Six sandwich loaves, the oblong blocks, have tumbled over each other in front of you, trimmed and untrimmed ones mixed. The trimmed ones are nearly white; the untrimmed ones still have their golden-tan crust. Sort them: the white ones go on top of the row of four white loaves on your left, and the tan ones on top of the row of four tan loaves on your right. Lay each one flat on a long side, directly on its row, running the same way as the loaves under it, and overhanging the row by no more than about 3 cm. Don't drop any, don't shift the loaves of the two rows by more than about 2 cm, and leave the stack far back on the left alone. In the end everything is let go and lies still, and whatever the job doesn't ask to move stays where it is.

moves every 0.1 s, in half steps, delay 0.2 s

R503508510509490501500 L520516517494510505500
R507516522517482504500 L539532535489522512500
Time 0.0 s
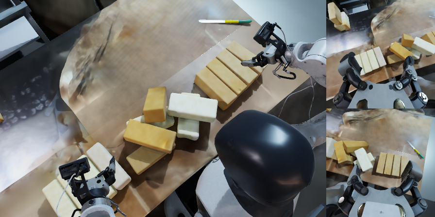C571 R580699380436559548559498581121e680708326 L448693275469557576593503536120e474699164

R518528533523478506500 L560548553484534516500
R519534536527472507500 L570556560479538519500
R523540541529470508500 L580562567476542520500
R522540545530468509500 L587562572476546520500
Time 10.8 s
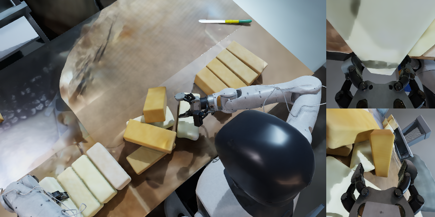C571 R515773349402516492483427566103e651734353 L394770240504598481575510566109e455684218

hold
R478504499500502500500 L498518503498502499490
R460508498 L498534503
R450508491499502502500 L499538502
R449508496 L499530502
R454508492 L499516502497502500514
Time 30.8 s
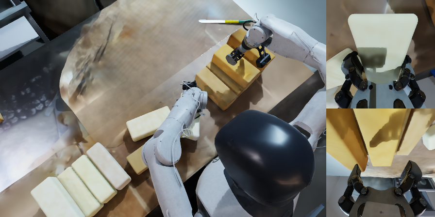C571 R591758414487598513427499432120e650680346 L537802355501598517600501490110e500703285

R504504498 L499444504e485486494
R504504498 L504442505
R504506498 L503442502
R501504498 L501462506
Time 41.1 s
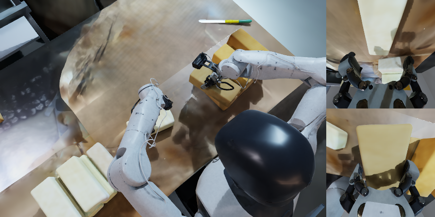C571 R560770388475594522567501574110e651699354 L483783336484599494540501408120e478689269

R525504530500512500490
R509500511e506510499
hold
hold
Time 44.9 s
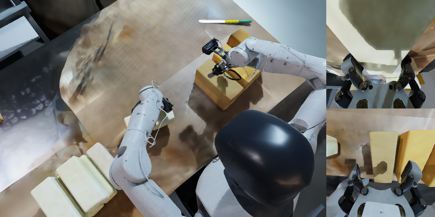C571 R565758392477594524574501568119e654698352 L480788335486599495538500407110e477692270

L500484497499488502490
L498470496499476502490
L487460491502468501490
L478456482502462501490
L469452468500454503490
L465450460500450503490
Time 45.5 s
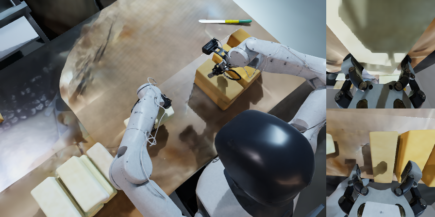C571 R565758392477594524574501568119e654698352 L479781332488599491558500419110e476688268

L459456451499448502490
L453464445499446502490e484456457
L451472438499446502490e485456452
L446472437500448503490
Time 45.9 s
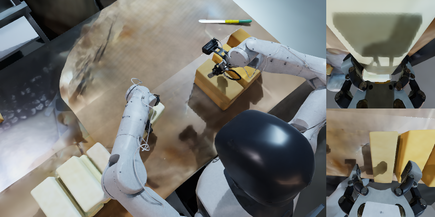C571 R565758392477594524574501568119e654698352 L473772323492599487585500447110e473681260

L448478436500448500490
L450484435500446500490
L450488432499446502490e485474445
L450488432499446502490e490474446
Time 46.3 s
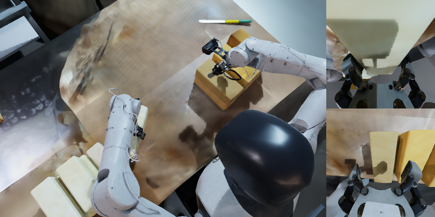C571 R565758392477594524574501568119e654698352 L464768310497599485599501484110e468675250

L447492433499446502490
L447498433500446500490
L452504434500446500490
L452508434500446500490
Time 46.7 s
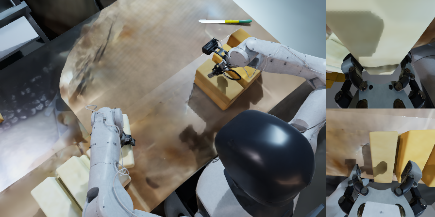C571 R565758392477594524574501568119e654698352 L453766295504599484596501529110e464672237

L457512440500452500490
L461516448500458500490e492498463
L470514459500466500490e497496473
L471510462499470502490
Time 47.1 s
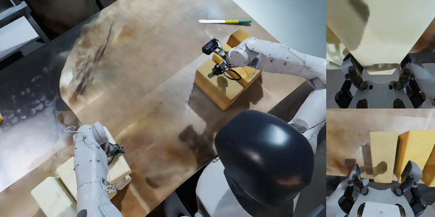C571 R565758392477594524574501568119e654698352 L446768285509599487581501559110e462673227

L485506480500484500490
L494504491
hold
hold
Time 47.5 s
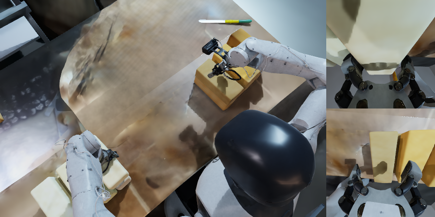C571 R565758392477594524574501568119e654698352 L443769281510599487574501567110e461673224

hold
L500514497
L502524497
L505532493
L505532493
L503528495
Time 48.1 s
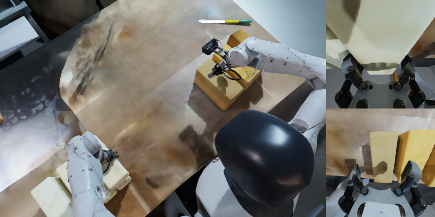C571 R565758392477594524574501568119e654698352 L444773281510599488575501567110e460674224

L502524497
L503514500500500500514
L504506501500500500511
L502482501500500500509
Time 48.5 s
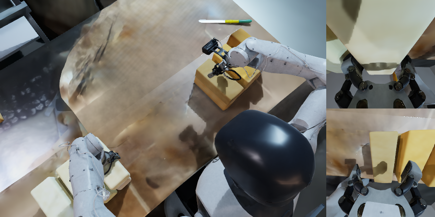C571 R565758392477594524574501568119e654698352 L444777281510599488575501567111e460675225

L500464500
L498442503
L498428503
L496426502
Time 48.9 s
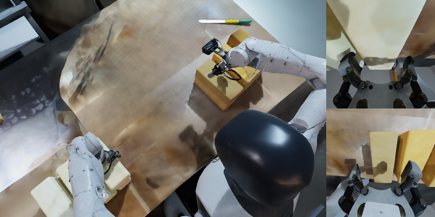C571 R565758392477594524574501568119e654698352 L444768281510599487575501567120e462672223

L496430502
L497460500e516478502
L499490502e510488507
L498504496
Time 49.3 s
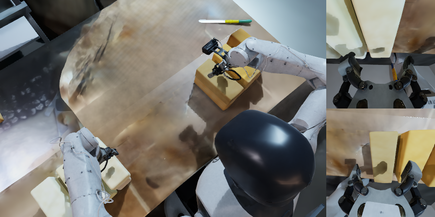C571 R565758392477594524574501568119e654698352 L444756282510599488575500567120e464668222

L500504497
hold
hold
hold
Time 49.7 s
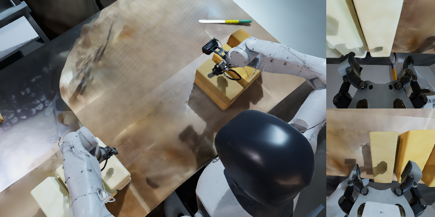C571 R565758392477594524574501568119e654698352 L444757282510599488574501567120e465667222

hold
hold
hold
hold
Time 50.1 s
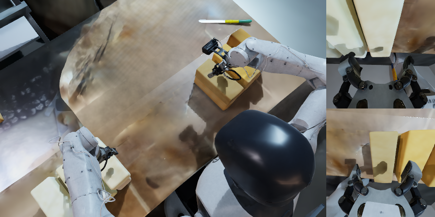C571 R565758392477594524574501568119e654698352 L444757282510599488574501567120e465667222

hold
hold
hold
hold
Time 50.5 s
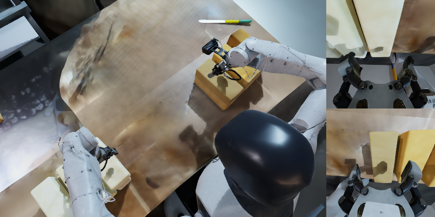C571 R565758392477594524574501568119e654698352 L444757281510599488574501567120e465667222

hold
hold
hold
hold
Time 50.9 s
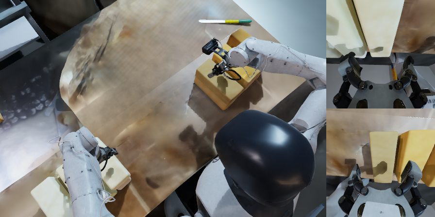C571 R565758392477594524574501568119e654698352 L444757281510599488574501567120e465667222

done
